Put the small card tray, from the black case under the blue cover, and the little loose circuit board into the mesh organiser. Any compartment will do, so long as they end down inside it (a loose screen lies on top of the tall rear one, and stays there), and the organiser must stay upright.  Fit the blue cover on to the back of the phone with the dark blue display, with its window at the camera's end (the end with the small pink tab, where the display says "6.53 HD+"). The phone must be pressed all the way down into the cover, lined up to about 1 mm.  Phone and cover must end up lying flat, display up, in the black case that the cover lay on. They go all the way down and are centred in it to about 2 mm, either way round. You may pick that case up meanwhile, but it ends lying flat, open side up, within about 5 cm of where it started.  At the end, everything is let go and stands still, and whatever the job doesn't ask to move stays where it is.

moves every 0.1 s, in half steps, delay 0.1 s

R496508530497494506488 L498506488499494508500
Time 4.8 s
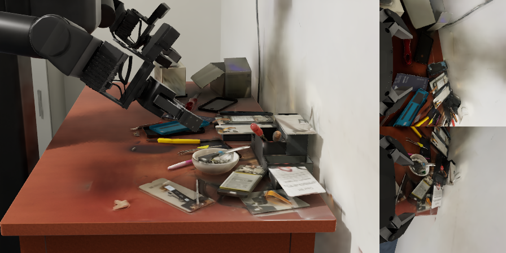C517 R503580501578558524530499405106e380520506 L491583666578560480477498403107e372520652

R494514558492490513487 L494512473500490516500
R494514576492486515490e509488451 L497508461498490518500e502496518
R497506552495490509500e509484447 L501502474496494512500e501490536
R493510554495488509487 L497504473500496512500
R491516565494488513487 L492510469500490518500
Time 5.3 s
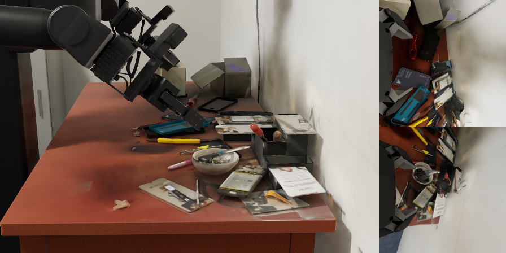C517 R501584514569567526538497407091e383520499 L489586661570571487486495401107e372520655

R496514578494486515490 L497506459498488518500e517516508
R501504553495490507500e526510473 L503500474499494510500e513508522
R501502551495490507487e531514476 L501502476499496510500
R494512562492488513487 L498508471498490516500
R500510579492486513491 L501506460498488516500e532536486
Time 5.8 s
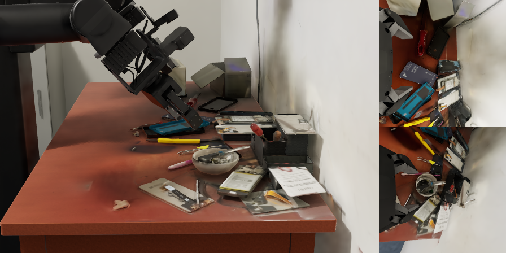C517 R499587527559576527545496411074e389523494 L487589655560579492495493400107e375523655

R503504555497490508500 L508500473499492508500e524522503
R505502553497490506487 L503502476499494510500
R498512560492488511486 L497508473498490518500
R500510579492484513490 L503506460496488518500
R505502553495490507500 L512498473497492508500e533526480
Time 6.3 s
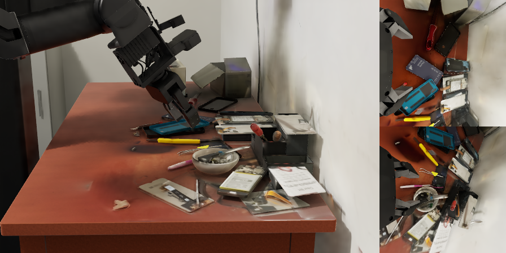C517 R497591542547584527554497416057e401531495 L485592648548588496506492400107e383531650

R505502553495490505487 L510500473497492508500e533524480
R498512560492490511487 L497510479502490516500
R500512579494486513491 L501510464498488518500
R507504553497490508500 L508502471497492510500
R507504553495490507486 L502508484498492512500e533516508
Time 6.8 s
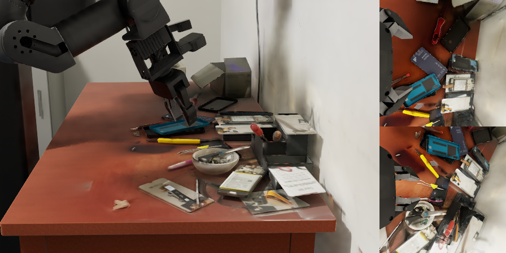C517 R496594556535590526562498422044e415540500 L485593640537593498515492402107e392538641

R498516562499488504486 L495510475498488518500e538518515
R498508548501492504491 L499510490500492514500
R500496518493498507500 L502506498499498506500
R500502530488496513500e641492454 L502506484499494508500e515506506
R497504534488496515500e648492453 L498506486499494508500e512504516
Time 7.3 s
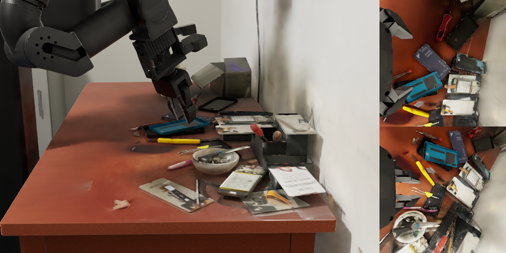C517 R495597566531591528567500426031e423542503 L484595637528596500522493403107e398541643

R508494515487498510500e638488450 L494514469498490518500
R514482502489500509500e617484453 L489516460498484528500
R515480492491500505500e594482458 L494520439494482529500e572468734
R516484488494502503500e570480463 L484524453502488533500
R516492486e544484472 L473532448504484529500e632448707
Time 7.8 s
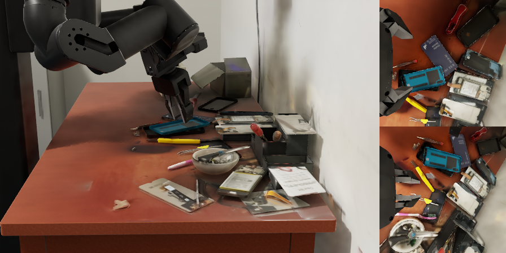C517 R494597571525593525569501427031e438541498 L485597626513599497536492407107e405541657

R507500493 L460544450509478525500e613464622
L460544454510478519500e581482555
L474530454505486509500
Re527484475 L491516460502490500500
Re533478468 L497512465500490500500
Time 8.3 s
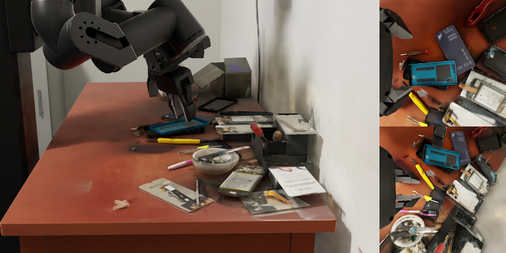C517 R495596570525594524568500427031e444539494 L479604614500600500551500414107e423537678

R503502492 L496510471500494500500
L497506477500496500500
R499498504e525484479 L496504481500496500500
Re530478474 L498504484500496500500
R501502492 L500504486
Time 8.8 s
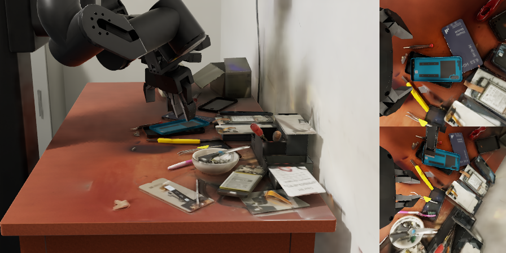C517 R495596570525594524568500427031e448536490 L478606608500600500556500417107e425539674

L500504488500496500500
L499504490
Re520484483 L498504488500498500500
Re522484483 L499502492
R503502496 L501500494
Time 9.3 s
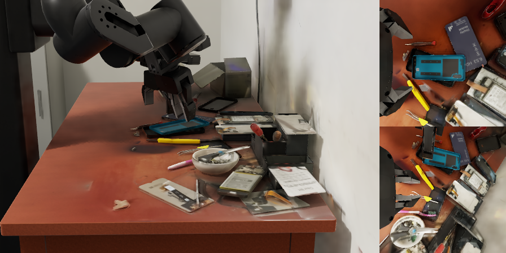C517 R495596569526594523568500427031e451534487 L477607605499600500559500419107e425540673

hold
hold
hold
hold
hold
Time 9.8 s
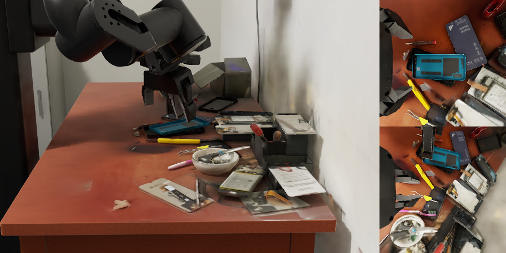C517 R495597569525594523568500427031e452533487 L477607605499600500559500419107e426540672

hold
hold
L525514511500500498491
L544524520500500498491
L551524525500500500492
L543518522
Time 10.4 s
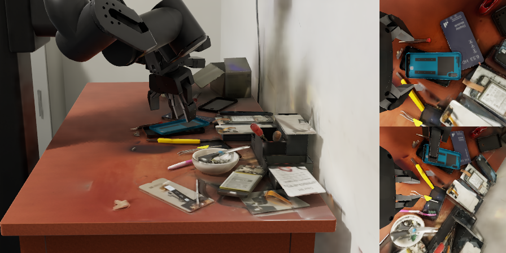C517 R495597569525594523568500427031e452533487 L482610607500600500558500419099e429540673

L530510514
L521512509500500498495e525494509
L517514506500500498495e527492512
L517514512
L513512510
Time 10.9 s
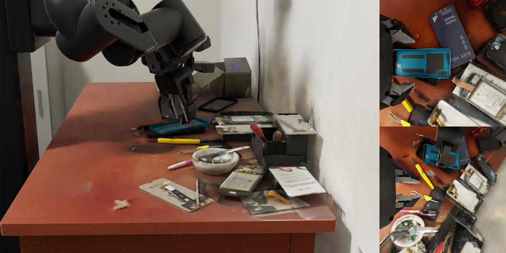C517 R495597569525594523568500427031e452533487 L488614609500600500558500419093e434539674

L509512507
L507510505
L508508503e519494509
L508506501e521492509
L509506509
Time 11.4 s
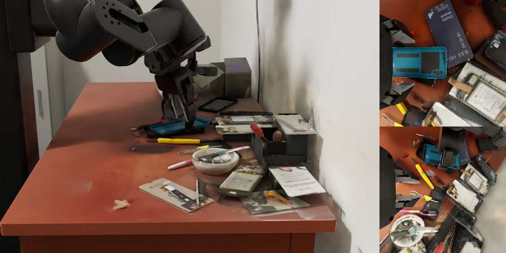C517 R495597569525594523568500427031e452533486 L491616610500600500558500419093e437538674

L507506507
L501504504500502500476
L500500502500502500476
L500500502500500502482
L500500502500500502492
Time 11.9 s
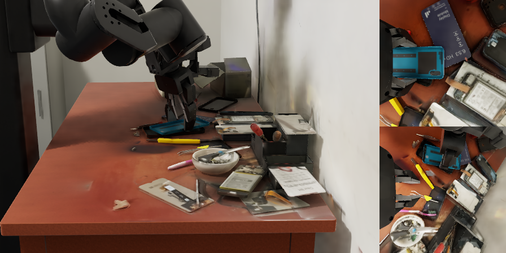C517 R495597569525594523568500427031e452533486 L492617611500600500558500418077e439538675

L500500502500500500492
L500500502500500500492
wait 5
L489466494
L479430491
L476438517498510500490
L475464549500520500490
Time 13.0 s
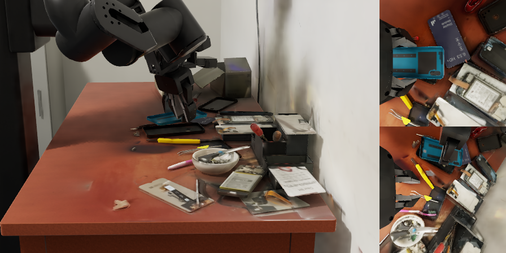C517 R495597569525594523568500427031e452533486 L489609611500600500557500418077e438536678

L477478570502520498490
L477486570502518498490e499442570
L474496573502518500490e499438568
L478498576502520500490
L485498554502514500490
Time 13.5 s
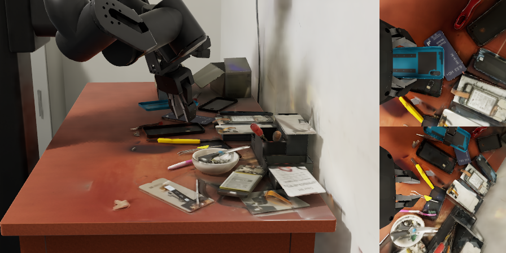C517 R495597569525594523568500427031e452533486 L482605626500600499541499409077e436524694

L485498554502512498490
L480498560500516498490
L474500575504518501490
L483500554504512501490
L483500552502512500490
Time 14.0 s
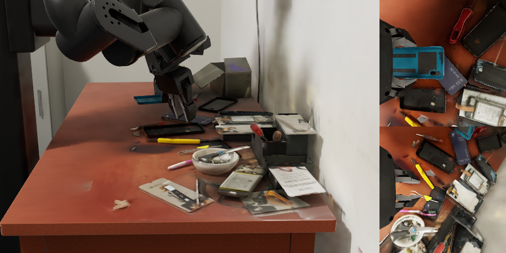C517 R495597569525594523568500427031e452533486 L477604642500600500528500404077e434510705

L478498560500516500490
L476500575502518500490
L483500554502514500490
L486500547504510501490
L487500541502510500490
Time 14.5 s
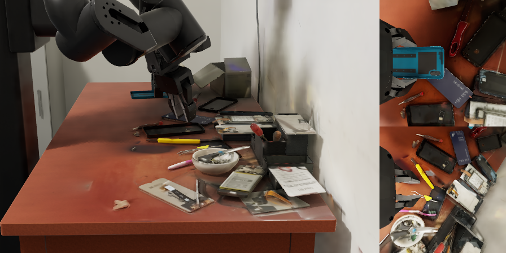C517 R495597569525594523568500427031e452533486 L473604653500600499516499401077e432500710

L487500541502508500490
L490502533502506500490
L490502527502506500490
L491502521
L492502517502504500490
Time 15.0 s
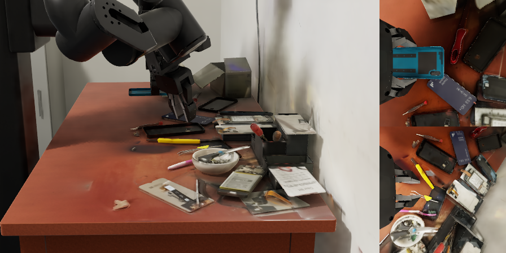C517 R495597569525594523568500427031e452533486 L470604661500600500509500400077e431494712

L492502515
L494500513500504500490
L494500513
L494502513
L494502511502502500490
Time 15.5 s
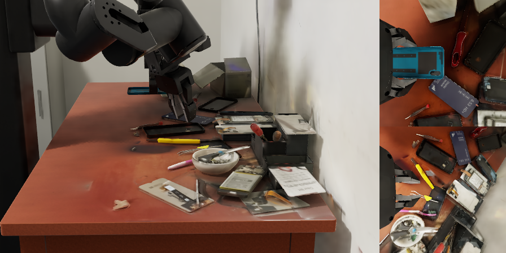C517 R495597569525594523568500427031e453533487 L469604664500600500507500400077e431491713

L497502508
L497502504
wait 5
R502506529496484503500
R502512559491470505500
R507504555498478502500
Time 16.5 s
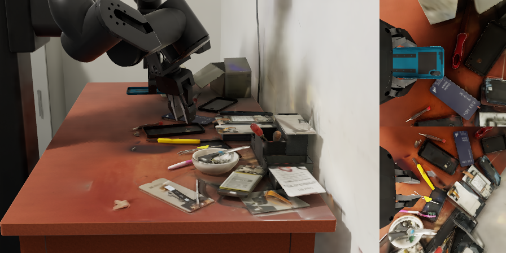C517 R495598572522595522573499432031e456534490 L469604665500600500506500400077e431491713

R505504553496478501500e565492541
R504512559490468503500e583486558
R508504549494476501500
R510506550494476501500
R504514561491468505500e571476570
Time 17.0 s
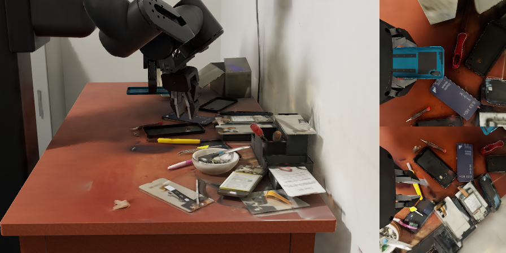C517 R496600584515597521586498449031e471533503 L469604665500600500506500400077e431491713

R503504553496478501500e564472551
R512504548494478499500
R504514557490468503500
R505502551494476501500
R506508543494478501500e551456559
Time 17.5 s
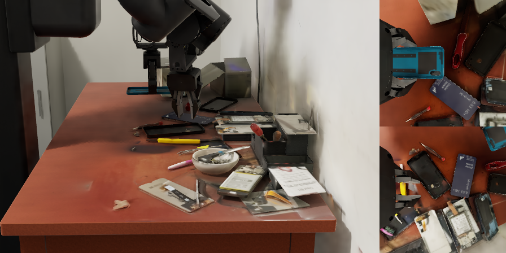C517 R496603598506598517596499471031e485527519 L469604665500600500506500400077e431491713

R504522543492474503500e554446568
R511514540492474497500
R507520521494482497500
R502526512496490499500
R501526508496492499500
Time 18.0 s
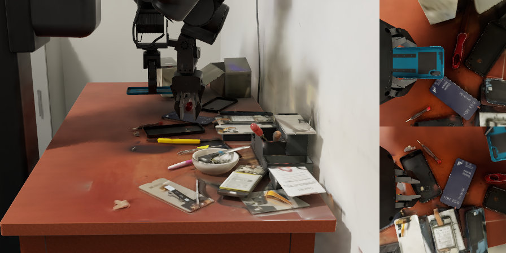C517 R497609606502599513599500488031e493518532 L469604665500600500506500400077e431491713

R499520508498492500500e507486521
R499516508498494500500e508488517
R501512504
R499510506500496500500
R497510506
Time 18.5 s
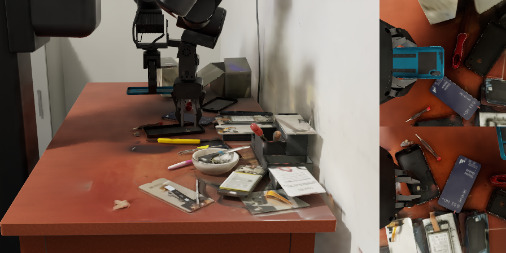C517 R497613607501599511600500492031e494517536 L469604665500600501506500400077e431491713

R499510506500496502500
R499510508498496502500
R499506506
R496500503
R496500501
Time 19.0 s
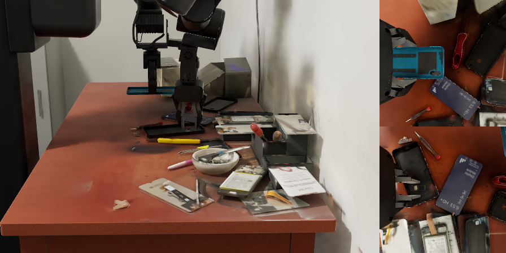C517 R497615608500599511600500494031e493517539 L469604665500600501506500400077e431491713

R496500501
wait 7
R499504504
R499506508
R495506509
R491506507e492510499
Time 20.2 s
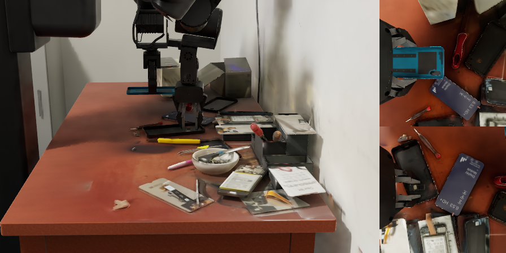C517 R497616609501599510600499495031e491519539 L469604665500600501506500400077e431491713

R493508505e498502500
R500508502
R496510501e496506499
R496508501e498504500
R500508500
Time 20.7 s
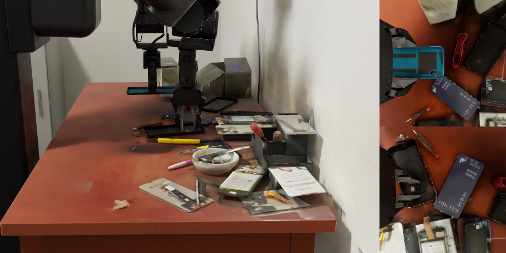C517 R497618609501599511600500495031e488523539 L469604665500600501506500400077e431491713

R500500500
R500500500
hold
hold
R500500500500500500478
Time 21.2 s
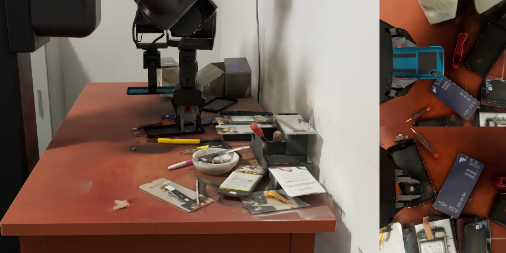C517 R497618609501599511600500495031e487524539 L469604665500600501506500400077e431491713

R500500500500500500478e510490499
R500500498500500500485e512488500
R501502496500500500495e512488500
R505502495498500500495
R507502495498500500495
